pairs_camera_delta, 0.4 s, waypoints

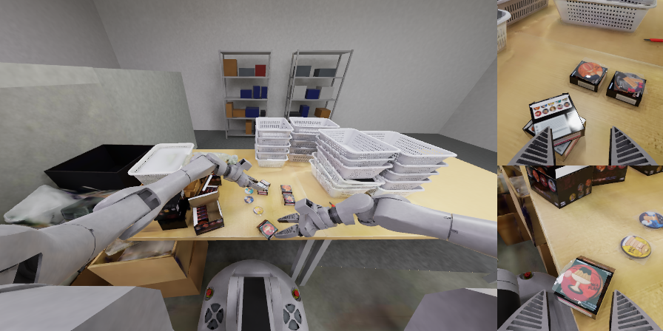R 139 285 636, -66 45 60, 37 -50 78, 69. L 61 118 828, 69 38 61, 40 50 -77, 62. Base. Camera 652, 0 -84 -54

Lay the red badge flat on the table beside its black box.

R: position x=+2 y=-8 z=+3 rotation rx=+0.3 ry=+0.0 rz=-0.1 grip=+1 | L: position x=-3 y=+5 z=-6 grip=-11 | base forward=-1 left=+0 turn_left=+0.0
